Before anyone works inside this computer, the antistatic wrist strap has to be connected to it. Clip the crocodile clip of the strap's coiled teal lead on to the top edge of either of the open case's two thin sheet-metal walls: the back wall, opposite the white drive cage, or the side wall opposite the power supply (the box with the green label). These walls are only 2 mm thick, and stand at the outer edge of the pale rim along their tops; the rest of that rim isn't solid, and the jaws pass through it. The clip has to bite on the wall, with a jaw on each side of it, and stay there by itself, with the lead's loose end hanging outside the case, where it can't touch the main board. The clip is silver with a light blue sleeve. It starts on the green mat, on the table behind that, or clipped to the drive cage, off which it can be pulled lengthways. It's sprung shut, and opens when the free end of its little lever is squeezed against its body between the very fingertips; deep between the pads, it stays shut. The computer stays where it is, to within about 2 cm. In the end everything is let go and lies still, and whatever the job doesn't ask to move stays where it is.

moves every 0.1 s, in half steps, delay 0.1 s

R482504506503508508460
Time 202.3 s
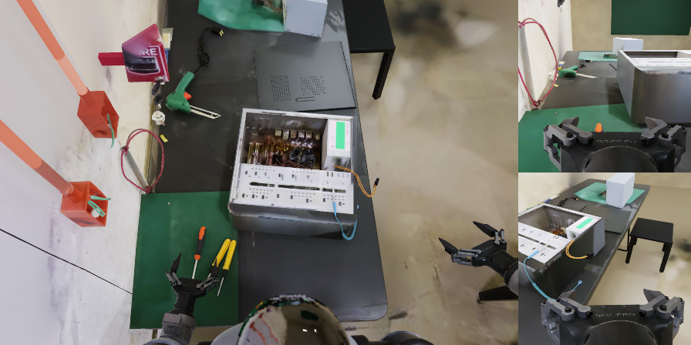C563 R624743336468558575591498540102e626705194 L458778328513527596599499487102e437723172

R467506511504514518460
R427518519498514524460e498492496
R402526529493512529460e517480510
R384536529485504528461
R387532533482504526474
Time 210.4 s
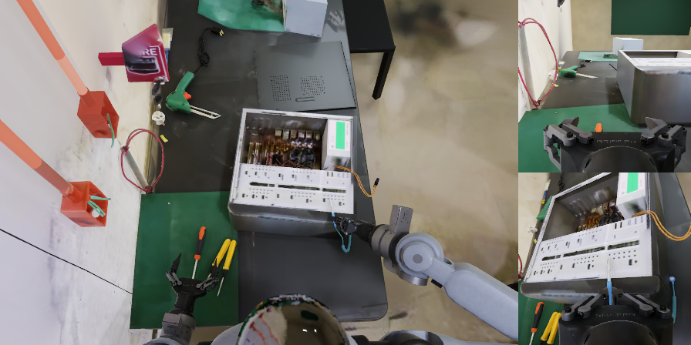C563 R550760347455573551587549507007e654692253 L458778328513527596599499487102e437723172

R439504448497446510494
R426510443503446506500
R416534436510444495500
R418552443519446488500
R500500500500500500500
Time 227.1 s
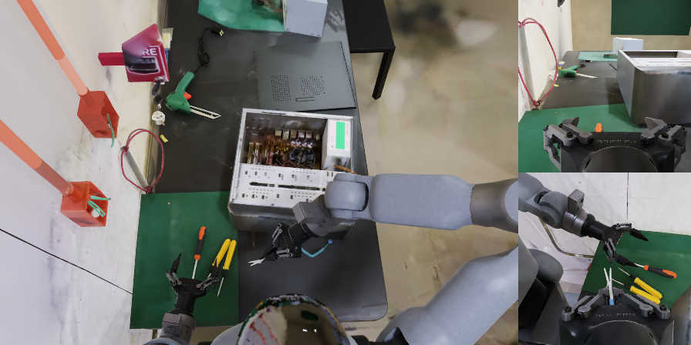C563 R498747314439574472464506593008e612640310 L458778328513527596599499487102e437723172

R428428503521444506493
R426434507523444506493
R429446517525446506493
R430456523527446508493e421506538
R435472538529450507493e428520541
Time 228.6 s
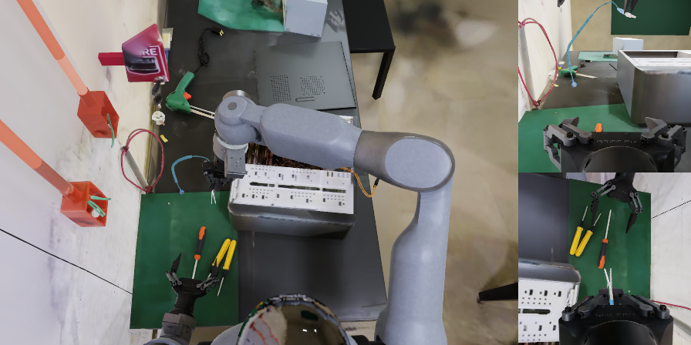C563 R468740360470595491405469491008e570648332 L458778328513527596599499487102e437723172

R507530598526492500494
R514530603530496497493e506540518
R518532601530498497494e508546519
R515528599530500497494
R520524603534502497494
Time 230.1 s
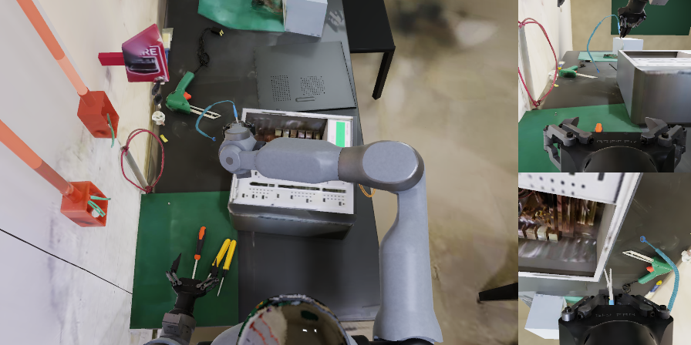C563 R481754422489567573401498487008e568670341 L458778328513527596599499487102e437723172

R500504496
R498502498
R498502498
hold
hold
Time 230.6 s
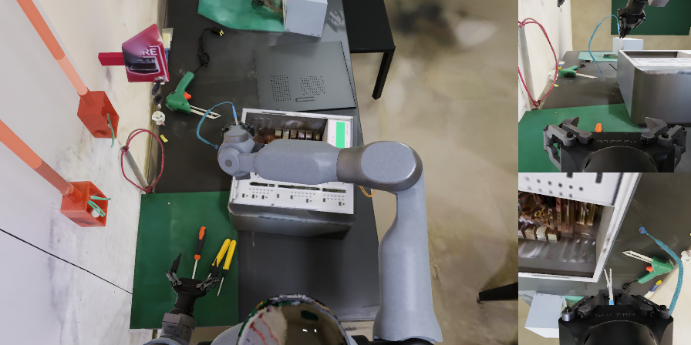C563 R481754421489567574401498486008e567671341 L458778328513527596599499487102e437723172

hold
hold
hold
hold
hold
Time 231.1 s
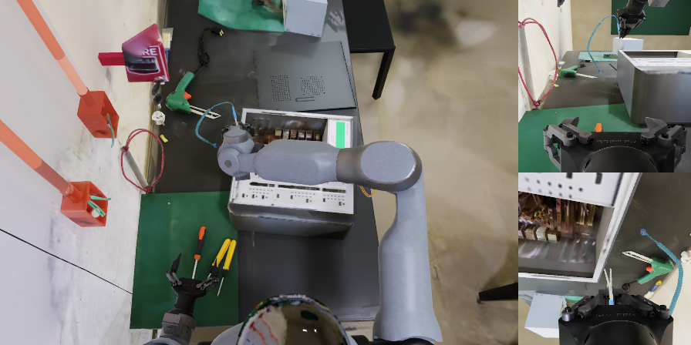C563 R481754421489567574401499486008e567671341 L458778328513527596599499487102e437723172

hold
hold
hold
hold
hold
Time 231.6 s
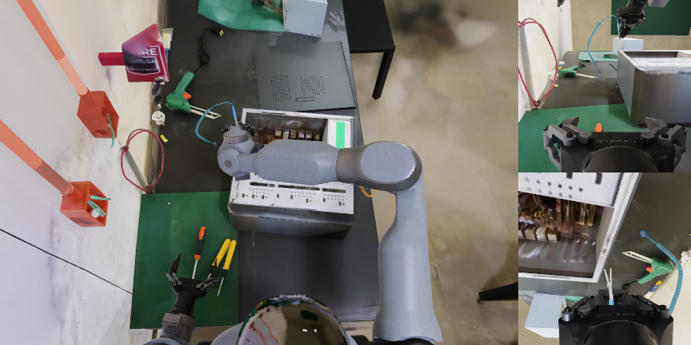C563 R481754421489567574401499486008e567671341 L458778328513527596599499487102e437723172

hold
hold
hold
hold
hold
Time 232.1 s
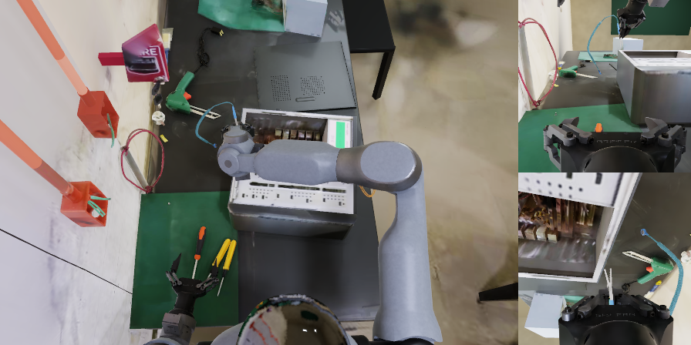C563 R481754421489567574401499486008e567671341 L458778328513527596599499487102e437723172

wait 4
R500506500
R500512500
R500516500
R500512500e515536507
R500510500e517540506
R502512498
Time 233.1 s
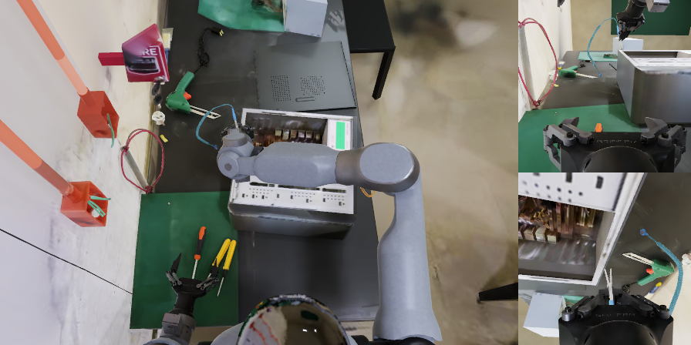C563 R480757421489566574401500486007e568675341 L458778328513527596599499487102e437723172

R502508502
R502506504
R502504504e512528503
Re512526503
hold
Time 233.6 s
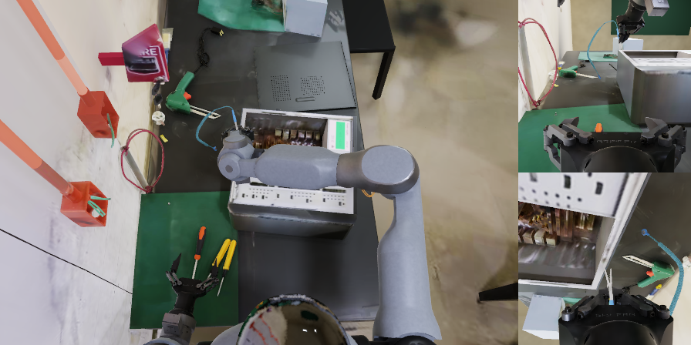C563 R480759421489566574401500486007e569679342 L458778328513527596599499487102e437723172

R502498504
R504498504
R504498502
hold
hold
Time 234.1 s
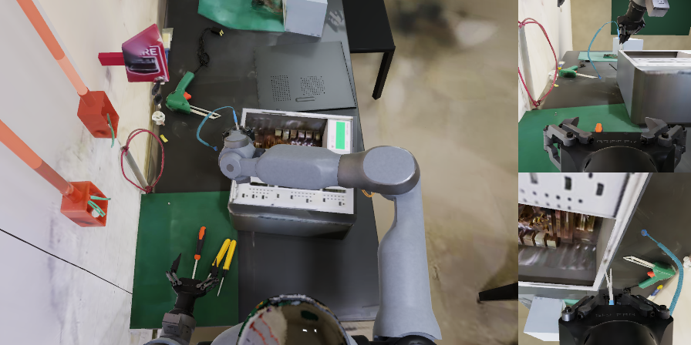C563 R481759421489567574401499486007e570681342 L458778328513527596599499487102e437723172

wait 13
R500504500
R500508500
R500508500
R500508500
R500510502e504520502
R498510502e506522501
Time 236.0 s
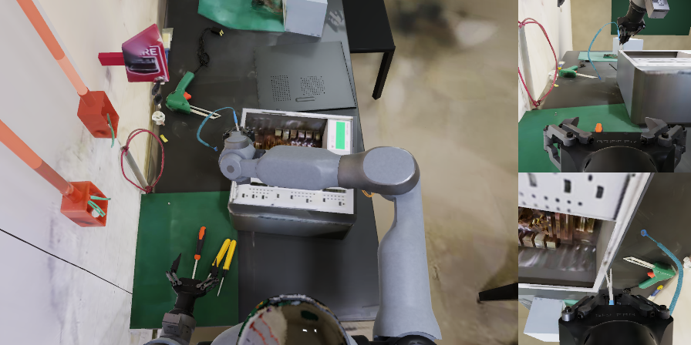C563 R481760421489566574401499486007e570682342 L458778328513527596599499487102e437723172

R502512500
R502508500
R502508500
R502510500
R502512500
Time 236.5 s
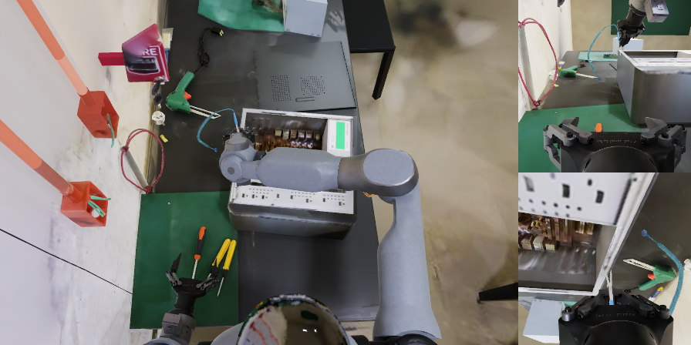C563 R481762421489567574401499486007e570685343 L458778328513527596599499487102e437723172

R502510500
R500510502
R500510502
R502508500
R500506500
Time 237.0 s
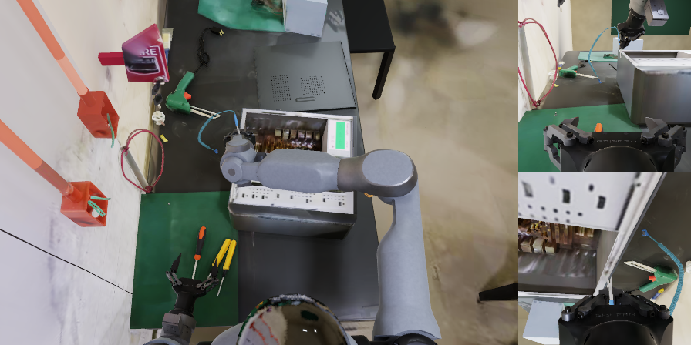C563 R481764421489567574401498486007e570686343 L458778328513527596599499487102e437723172

hold
R500500500
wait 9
R500500500500500500520
R500500500500500500520
R500500500500500500515
hold
hold
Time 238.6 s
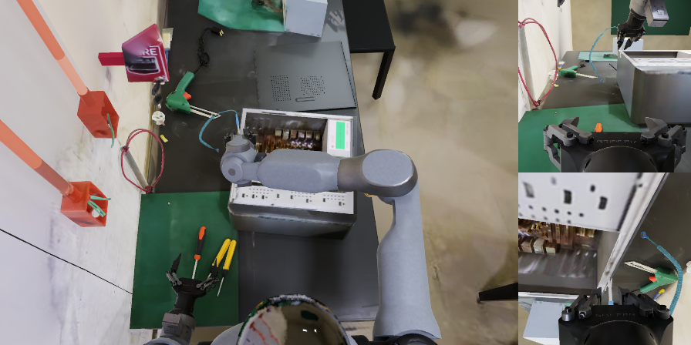C563 R482765421489567574401499486025e570686343 L458778328513527596599499487102e437723172

hold
hold
R501488486
R501474472
R504460457
R505454451
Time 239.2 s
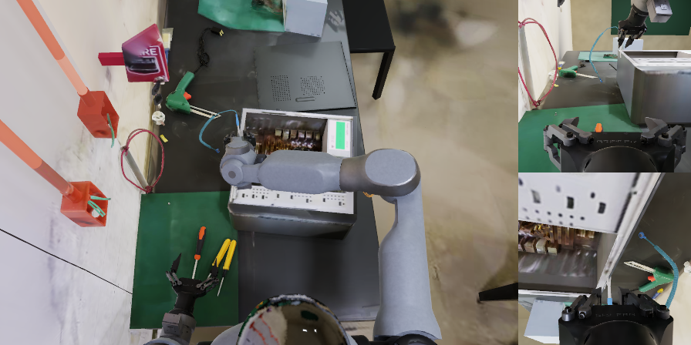C563 R482762417489567574401499487026e572684342 L458778328513527596599499487102e437723172

R506442437
R507432427
R502456454
R498484484
R504502500
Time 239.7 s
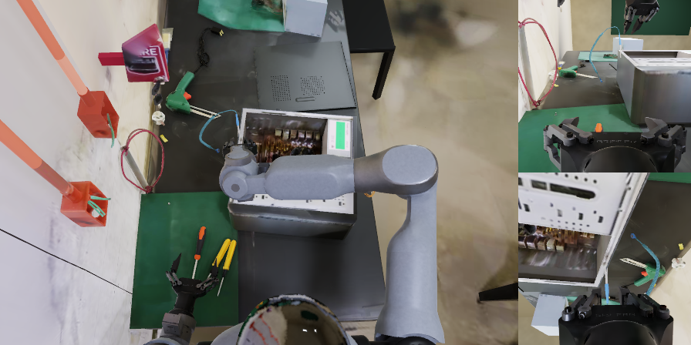C563 R483749405489567574401499486026e576677341 L458778328513527596599499487102e437723172

R504502500
R504500500
R504500500
hold
hold
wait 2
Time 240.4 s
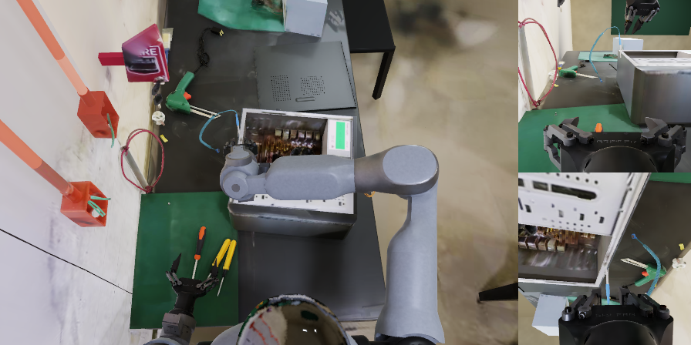C563 R483750405489567574401499486026e577677341 L458778328513527596599499487102e437723172

hold
hold
hold
hold
hold
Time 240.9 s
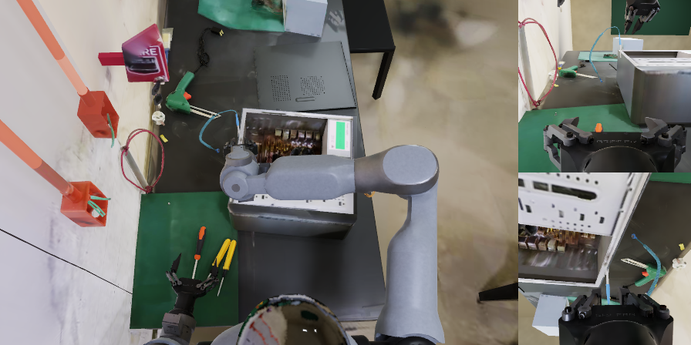C563 R483750405489567574401499486026e577677341 L458778328513527596599499487102e437723172

hold
hold
hold
hold
hold
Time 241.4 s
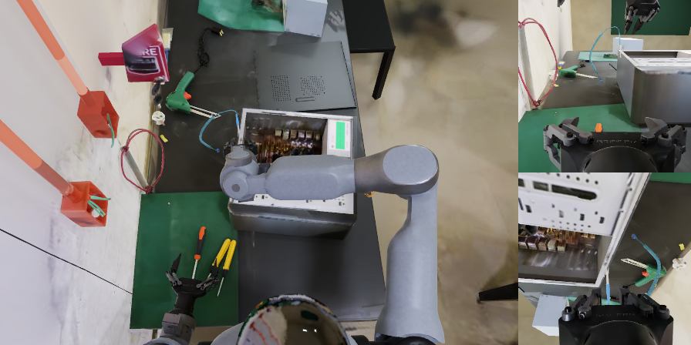C563 R483750405489567574401499486026e577677341 L458778328513527596599499487102e437723172

done
